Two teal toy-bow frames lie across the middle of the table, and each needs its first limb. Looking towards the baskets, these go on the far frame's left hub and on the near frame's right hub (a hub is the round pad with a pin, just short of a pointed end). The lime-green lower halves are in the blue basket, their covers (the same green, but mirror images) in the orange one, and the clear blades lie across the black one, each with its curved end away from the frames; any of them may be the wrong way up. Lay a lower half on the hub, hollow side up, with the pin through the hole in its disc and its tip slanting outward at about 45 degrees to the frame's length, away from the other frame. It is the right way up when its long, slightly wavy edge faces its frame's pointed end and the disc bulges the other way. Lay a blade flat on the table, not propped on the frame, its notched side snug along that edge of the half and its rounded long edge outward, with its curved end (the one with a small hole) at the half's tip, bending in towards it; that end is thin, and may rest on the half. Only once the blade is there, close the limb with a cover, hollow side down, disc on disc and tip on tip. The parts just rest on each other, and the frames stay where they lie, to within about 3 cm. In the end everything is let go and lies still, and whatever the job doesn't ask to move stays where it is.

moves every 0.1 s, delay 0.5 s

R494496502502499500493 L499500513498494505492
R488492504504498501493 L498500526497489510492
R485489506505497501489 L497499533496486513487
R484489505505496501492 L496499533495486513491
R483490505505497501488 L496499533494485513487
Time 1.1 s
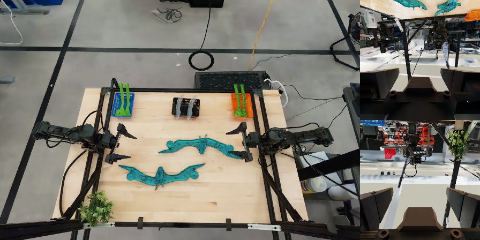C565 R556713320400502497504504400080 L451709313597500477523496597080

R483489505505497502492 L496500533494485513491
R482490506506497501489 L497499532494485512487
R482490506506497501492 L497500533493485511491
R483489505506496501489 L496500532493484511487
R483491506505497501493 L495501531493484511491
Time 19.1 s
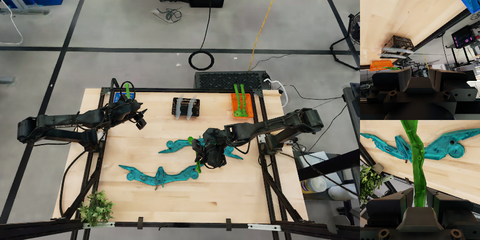C565 R523721298445575464583551478017 L457715371555555563435481573031

R513518484512487492490 L481512524488484500500
R513518485511488493490 L481513523488484500500
R512518485511487493490 L481513523488484500500
R512518486511487493490 L482514522488484500500
R512517486511487493490 L482513522489484500500
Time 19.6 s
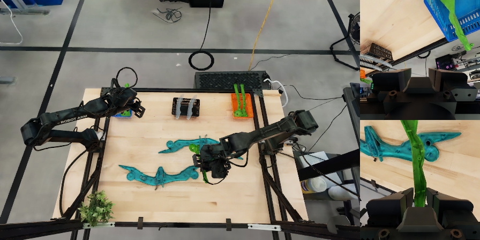C565 R530731289465589472592539509017 L446721384533572561415493553031

R512517487511487494490 L482514521489483500500
R511516487510488494490 L483512520490484500500
R510514488509489494490 L485511518490486500500
R506508493505493496490 L492505511495492500500
R505506495504494497490 L493505508496493499500
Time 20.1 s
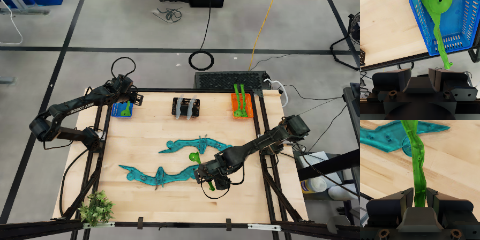C565 R536739282480596482591525533017 L437727394518582554405501530031

R505508494505494497490 L492506510495492499500
R505507495504495498490 L493505508496493500500
R504506496504495498490 L494504506496494500500
R504506496504495498490 L494505506496495500500
R504505495503496498490 L495503506497495500500
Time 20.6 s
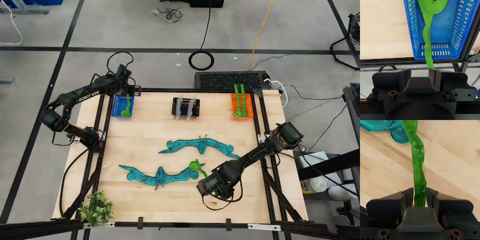C565 R540745278490599492586513550017 L432731402508589545401503510031

R503504497502497498490 L497503505498496500500
R502503498502497498490 L497502504498496499500
R502503497502497498490 L496503504498496500500
R502502498 L498502502
R502503498502498499490 L498502503499498500500
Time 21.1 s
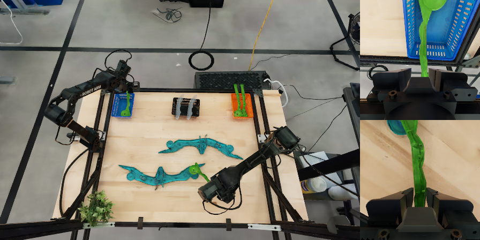C565 R542748275495600498581505558017 L428734405503592540400504499031

R502504498502497499490 L497502503498497500500
R502503498502497499490 L497502504498497499500
R501501499 L498501502
R501500499
hold
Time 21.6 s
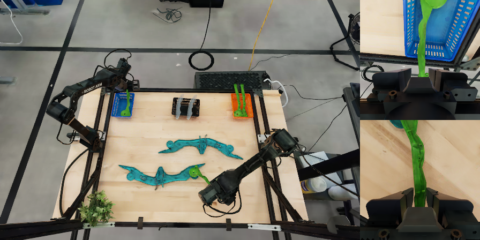C565 R543749274497600501579502561017 L427735407501593538400504494031

hold
R502503498499501500490
R505507495
R505508497
R502505499
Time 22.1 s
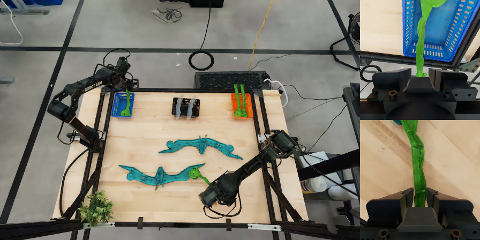C565 R544750273498600502577500564017 L426735408501593536401505491031

R500505501
R501505500
R501506500
R501505501
R501504501
R501504501
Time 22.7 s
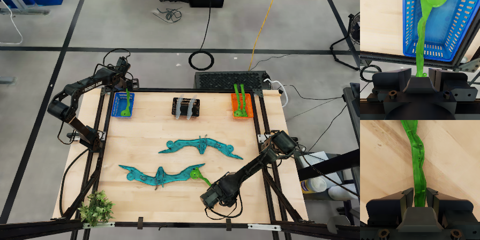C565 R545753273498600502577500563017 L426735408501593536401505491031

R501504501
R502505501
R501504500
R501503500
R501502501
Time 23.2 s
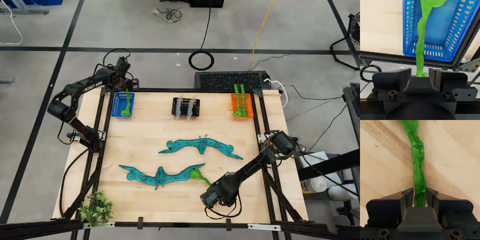C565 R545755273498600502577500563017 L426735408501593536401505491031

hold
hold
hold
hold
hold
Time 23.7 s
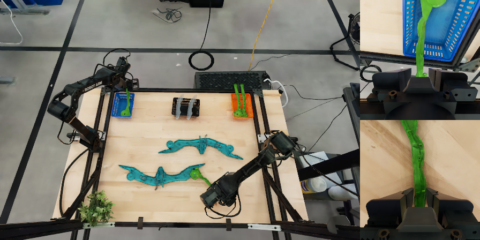C565 R545757273498600502578500563017 L426735408501593536401505491031

hold
R500500500500501501514 L501509504500500502500
R500500500500501501514 L502516507
R500500500500500500512 L501518507
L501514506
R500488500 L501509504
R500477500 L500507503
R501472499 L500504502
R501472500 L500503501
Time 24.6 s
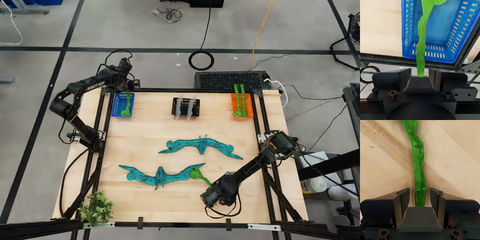C565 R545757273498600502578501563029 L427740410499593536400503491031

R501484500 L500501500501500500469
R500494500 L500501500500500501469
L500500500500500500480
L500499501500500500483
L500500499500500500483
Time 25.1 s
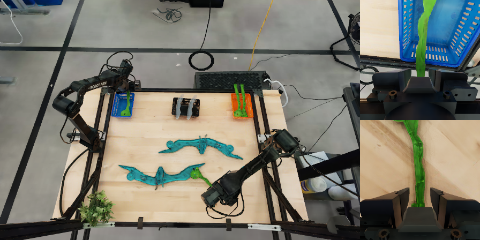C565 R546746273498600502578501563029 L427743411499593536400503490026

L500500499500500500483
hold
hold
hold
hold
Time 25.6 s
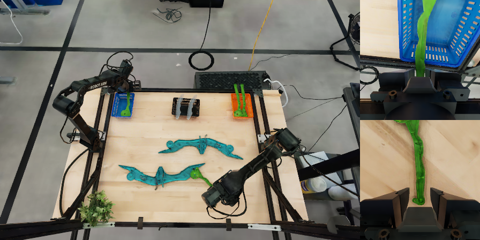C565 R546745273498600502578501563029 L427744411499593536400503491018

L500485500
L500472500
L500473501
L501479499
L502480498
L502481498
L501485499
L501488499
L501491499
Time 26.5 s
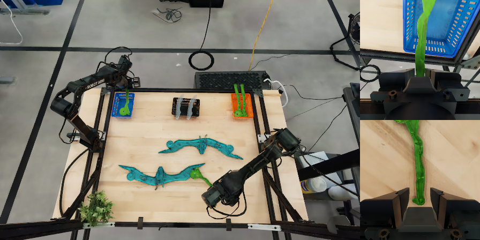C565 R546745273498600502578501563029 L427734411499593536400503491018

L501493499
L502494499
L502494499
L502496498
L502495499
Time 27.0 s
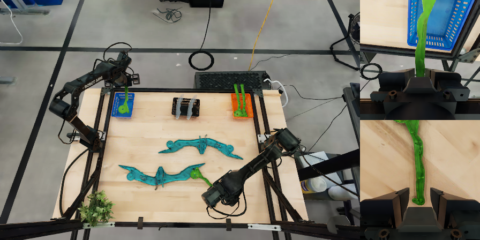C565 R546745273498600502578501563029 L428727410499593536400503491018

L502495499
L501496499
L501498499
hold
hold
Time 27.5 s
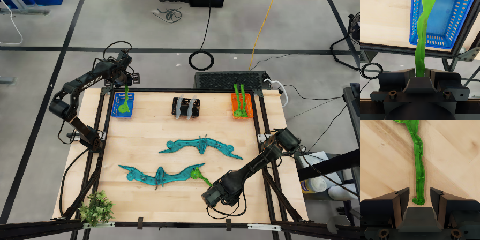C565 R546745273498600502578500563029 L429725410499593536400503491018

hold
hold
R494493511496504504500 L509495495504499495490
R488485521491508509500 L519490488508499489490
R484481527489510512500 L524487485509499486490
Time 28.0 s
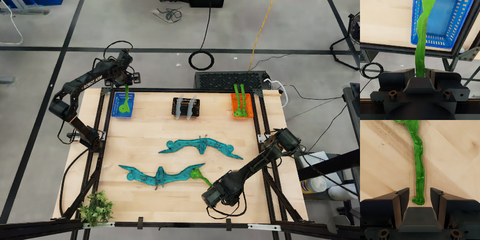C565 R546745273498600502578500563029 L429724409499593536400503491017

R484480527490509512500 L524488485508499485490
R489487518493506508500 L516492490505499490490
R489486518493506508500 L515492491504499490490
R487483522492507510500 L519490488505500488490
R489486519494506508500 L516491490504500490490
R488486519494506509500 L516492490504500489490
R487483523493507511500 L519490488504500487490
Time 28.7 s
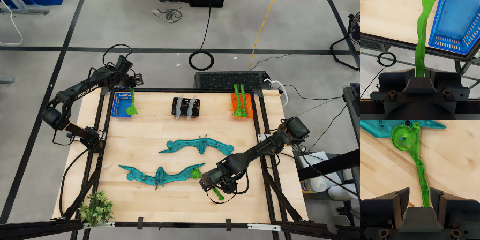C565 R539738285480597489584522550030 L439719403517586548403524490017

R489486519494506509500 L517492489503501489490
R488486519494506510500 L517492489503501488490
R487484523493507512500 L519492488504501486490
R489488519495506510500 L516493490502501489490
R489488519496505510500 L515494490501501489490
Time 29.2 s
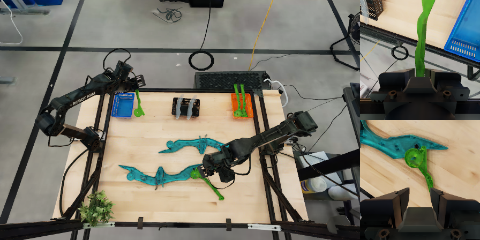C565 R533731295463591481584541536030 L447714398532578554410542492017

R486484523495506513500 L519492488502502486490
R489488519496506510500 L515495490502501489490
R489488519496505510505 L516495489501502489490
R486486524496506513505 L519494487501503486490
R489489519497505510500 L515496490501502489490
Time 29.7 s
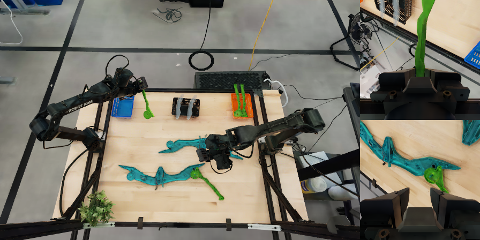C565 R528725304447582477579557523030 L455711393546568557419559495017

R489489518497505510500 L515496490500502489490
R486487525496507513500 L519495488500503486490
R490490520498505510500 L515497490500503490490
R489490519499505511500 L515496490500504489490
R485488524498506514500 L519495488500504486490
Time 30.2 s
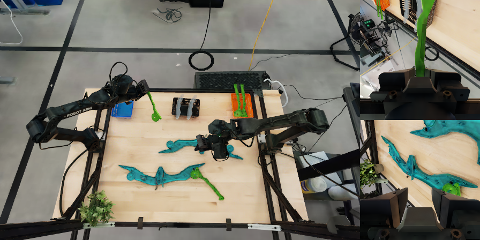C565 R521718315429567479566574511034 L464708387563554556435576499017

R483487532498508517500 L524497483499506483490
R483487531499507517500 L524497483498506483490
R483489530500507516500 L522498485497506484490
R483488530500507517500 L521498486497507485490
R486490528501507515500 L519499487497506487490
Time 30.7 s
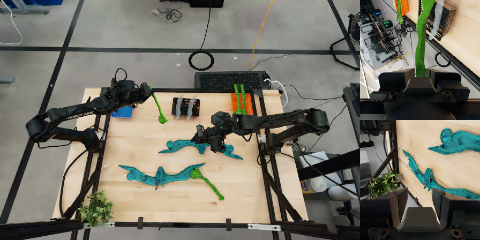C565 R515714326415551485551586502034 L472706382575540553452588502017

R487491524502505513500 L518499487498506488490
R492494514501503507500 L511499492499504492490
R494495512501503506500 L509499494499503494490
R493495513501503507500 L509500493498503494490
R495496510501502506500 L507501494498503495490
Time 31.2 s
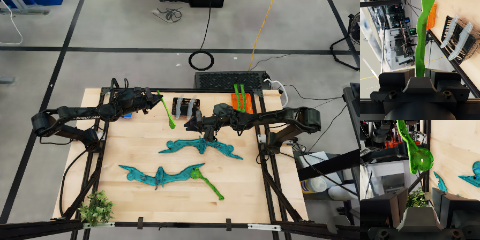C565 R507708341403524496525597497034 L483705375588520543477597501017

R495495509501502505500 L506501496498503495490
R495496509501502504500 L507500495499503495490
R496496508501502504500 L506500496499502496490
R496497507501501503500 L505500496499502497490
R496498506501501503500 L505500497499502497490
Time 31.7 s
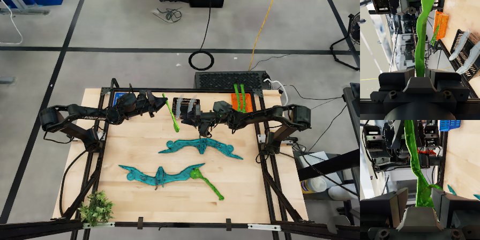C565 R503706348401512502512599498034 L488704371592509538490599499017

R497497505501501503500 L505500497499502498490
R498498504 L504500497499502498490
R498498504501501502500 L503499498
R498497504 L503499498499501497490
R497497504501501503500 L504500497499502497490
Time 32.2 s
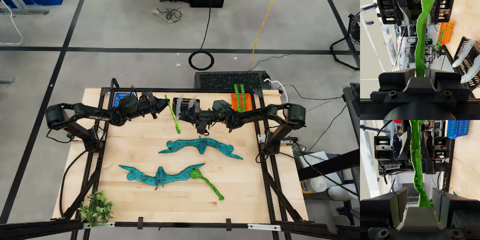C565 R501705351400506504506600500034 L491704369594504534497600498017

R498498503 L503500498
hold
hold
hold
hold
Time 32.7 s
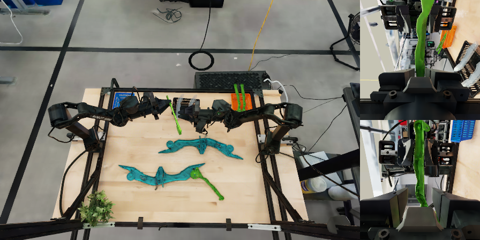C565 R500704353400504506504600500034 L493704368595501532501600497017

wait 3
R495501501
R490500501
R489499501
R491499501499500500500
R494500502
R495500501
R495501500
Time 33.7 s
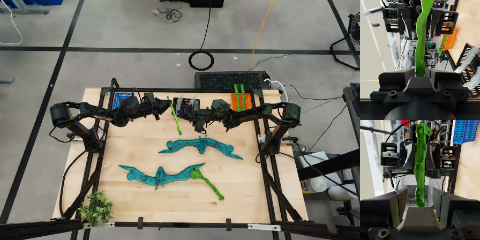C565 R498704354400502506502600501034 L493704368595500531501600496017

R495501500
R495500500
R496499501
R497500501
R499501500500500500465
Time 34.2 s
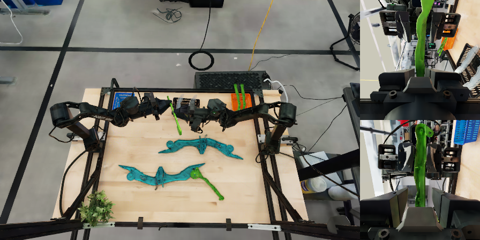C565 R494704354400503506503600500034 L493704368595500531501600496017

R500500500500500500465
R500500500500500500478
R500500500500500500484
R500500500500500500485
R500500500500500500485
